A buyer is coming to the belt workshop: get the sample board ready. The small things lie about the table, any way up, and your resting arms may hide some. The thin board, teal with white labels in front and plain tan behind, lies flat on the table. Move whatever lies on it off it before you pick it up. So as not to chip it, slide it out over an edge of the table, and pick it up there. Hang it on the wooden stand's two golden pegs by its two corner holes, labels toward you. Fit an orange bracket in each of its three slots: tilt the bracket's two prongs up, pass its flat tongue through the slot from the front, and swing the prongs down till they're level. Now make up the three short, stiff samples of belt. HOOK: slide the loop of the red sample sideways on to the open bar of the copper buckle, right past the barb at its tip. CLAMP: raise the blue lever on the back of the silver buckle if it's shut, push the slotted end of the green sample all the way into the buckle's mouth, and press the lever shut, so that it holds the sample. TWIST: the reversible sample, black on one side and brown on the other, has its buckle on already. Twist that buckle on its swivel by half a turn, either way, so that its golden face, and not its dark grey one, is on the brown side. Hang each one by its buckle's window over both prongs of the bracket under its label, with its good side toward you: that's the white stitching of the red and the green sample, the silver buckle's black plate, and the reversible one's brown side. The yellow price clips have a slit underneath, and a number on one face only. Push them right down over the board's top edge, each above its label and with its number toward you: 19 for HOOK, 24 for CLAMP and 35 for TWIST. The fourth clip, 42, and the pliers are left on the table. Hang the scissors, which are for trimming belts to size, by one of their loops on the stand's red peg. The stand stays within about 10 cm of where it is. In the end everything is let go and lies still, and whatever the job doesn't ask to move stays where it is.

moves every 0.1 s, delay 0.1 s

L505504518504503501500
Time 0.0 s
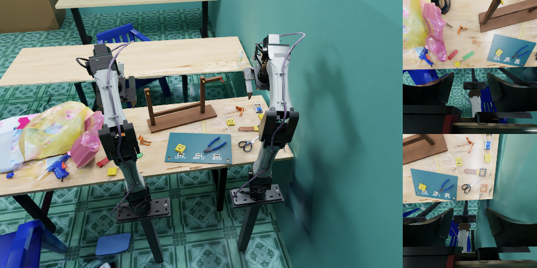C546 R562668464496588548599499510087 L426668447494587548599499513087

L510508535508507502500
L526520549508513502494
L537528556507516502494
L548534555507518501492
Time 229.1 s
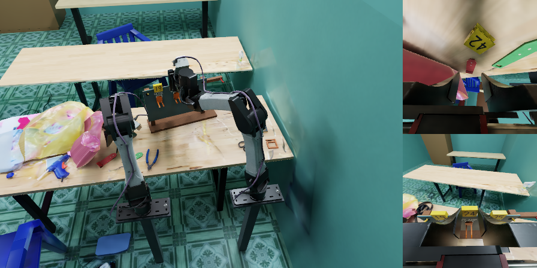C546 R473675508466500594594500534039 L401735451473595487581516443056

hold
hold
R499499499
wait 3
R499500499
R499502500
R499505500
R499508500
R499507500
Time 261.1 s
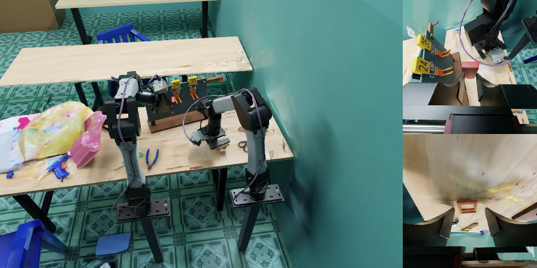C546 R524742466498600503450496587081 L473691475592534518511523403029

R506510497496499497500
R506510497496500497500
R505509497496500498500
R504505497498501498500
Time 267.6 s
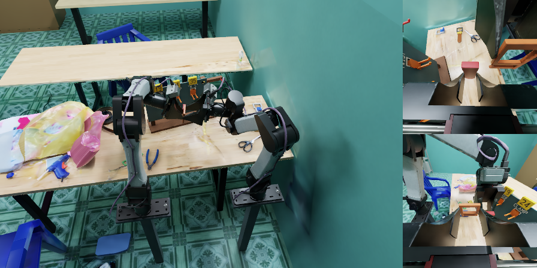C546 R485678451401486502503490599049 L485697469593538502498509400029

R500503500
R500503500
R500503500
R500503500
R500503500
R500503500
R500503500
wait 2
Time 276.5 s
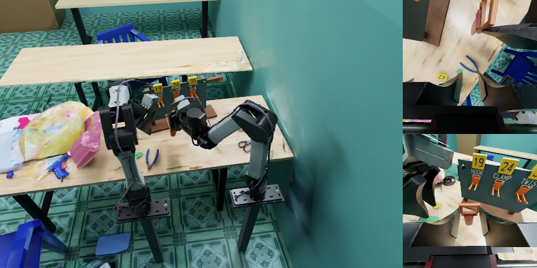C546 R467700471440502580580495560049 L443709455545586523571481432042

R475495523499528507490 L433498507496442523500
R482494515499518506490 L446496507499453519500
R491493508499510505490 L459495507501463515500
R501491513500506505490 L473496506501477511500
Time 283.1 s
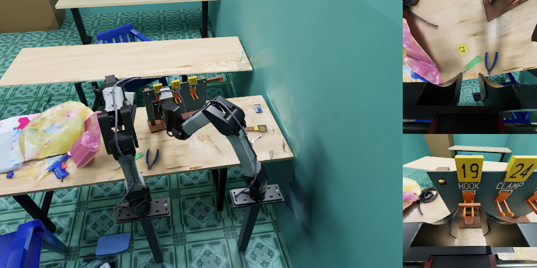C546 R455704494466501594594500534050 L421708456501594534600502491042

hold
hold
hold
hold
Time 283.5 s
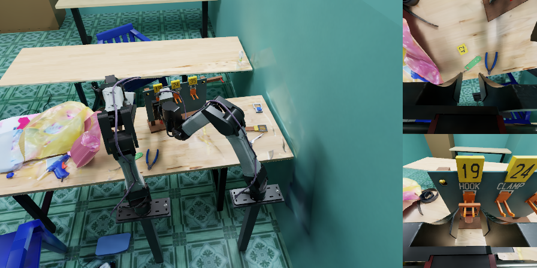C546 R455704494465500594594500535050 L421708456501594534600502491042

hold
hold
hold
hold
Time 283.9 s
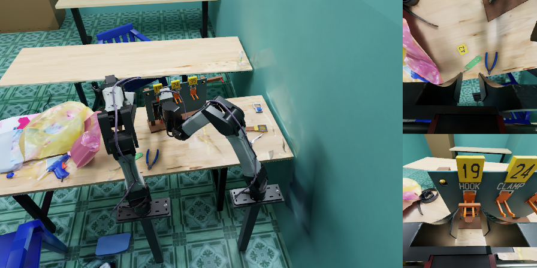C546 R455704494465500594594500535050 L421708456501594534600502491042

hold
hold
hold
hold
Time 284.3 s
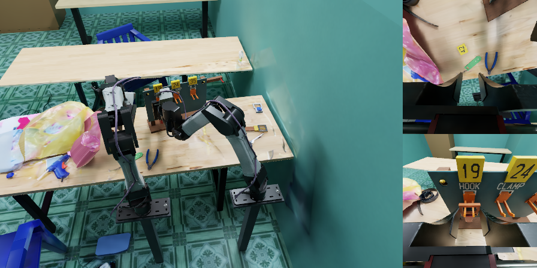C546 R455704494465500594594500535050 L421708456501594534600502491042

hold
hold
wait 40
R500500500500500500514
R500500500500500500507
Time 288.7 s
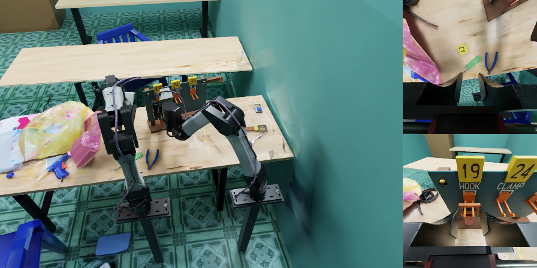C546 R455704494465500594594500535050 L421708456501594534600502491042

R500500500500500500505
hold
hold
hold
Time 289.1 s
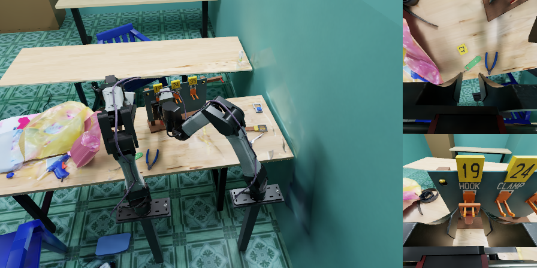C546 R455704494465500594594500535057 L421708456501594534600502491042

hold
R501498501500501501518
R503497501501502501518
R506492487501503502511
R509486473502504503500
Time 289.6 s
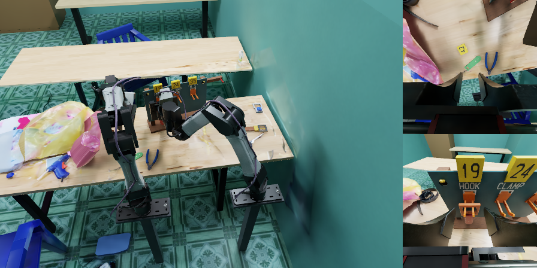C546 R455704494465500594594500535074 L421708456501594534600502491042

R511487465501504503500
R508476461503502505500
R506468474504502507500
R506470488504503507500
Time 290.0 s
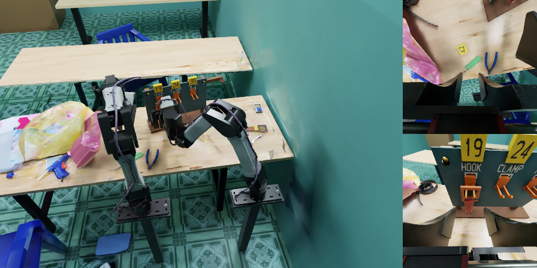C546 R458709484465503594594497535074 L421708456501594534600502491042

R506476497502503505500
R505482497501503504500
R511488494497502502500
R517494492493502500500
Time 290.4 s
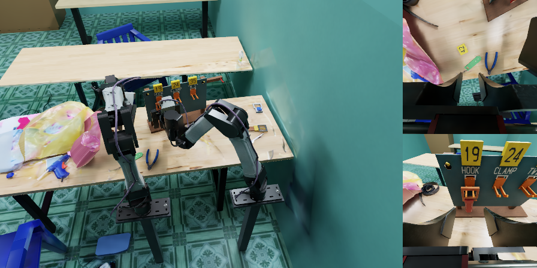C546 R459707483466502594594498534074 L421708456501594534600502491042

R529494488490503499500
R536493485489503498500
R542494481487501497500
R544495480485499496500
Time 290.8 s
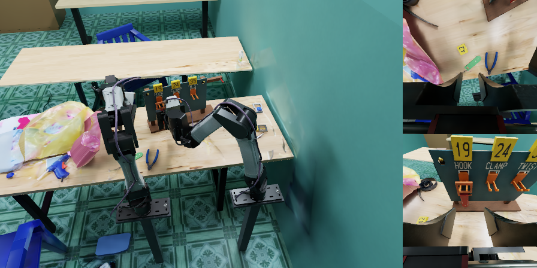C546 R466706479467509594594498533074 L421708456501594534600502491042

R548499480483497495500
R551504480481496494500
R560509486480497494505
R567511490479498494506
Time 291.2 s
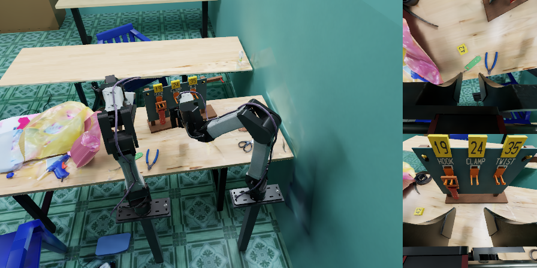C546 R482703476467521592594500534075 L421708456501594534600502491042

R570513496480500493505
R568514498481500493500
R562513501483500494500
R559512503484500494500
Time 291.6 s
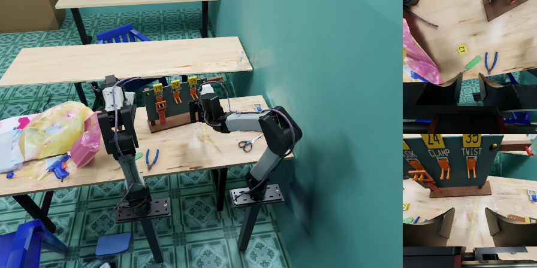C546 R505703480472536589596501529080 L421708456501594534600502491042

R557510506485501495500
R555506508486501496500
R555502514488503498500
R554501518489504499500
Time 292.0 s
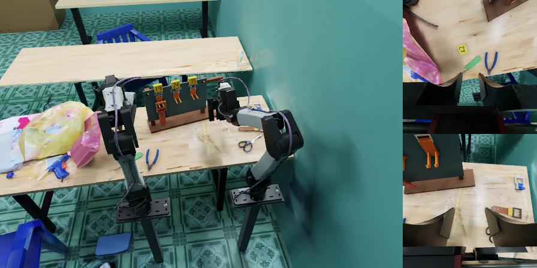C546 R527708485481550585598500521080 L421708456501594534600502491042

R557506524489506499500
R560511528488506499500
R559511534490506499500
R557510539492505499500
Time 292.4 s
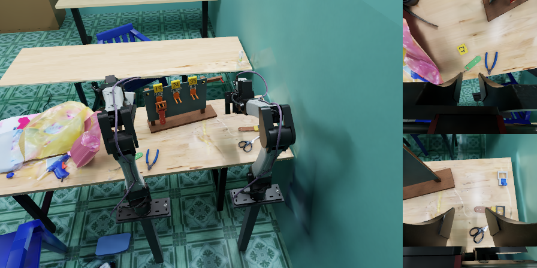C546 R548712496492558581600501509080 L421708456501594534600502491042

R549511541494502499500
R543513542495500499500
R537514542496498499500
R533514544497496499500
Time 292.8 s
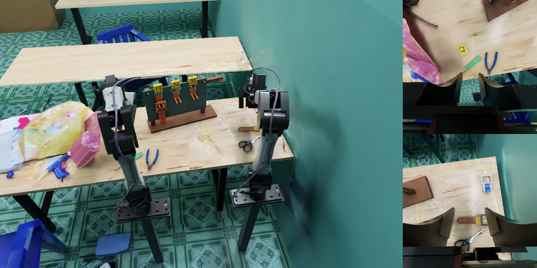C546 R566718511499563578600500502080 L421708456501594534600502491042

R531514545498496499500
R530515545498496500500
R526512544499497500500
R524510542500497499500
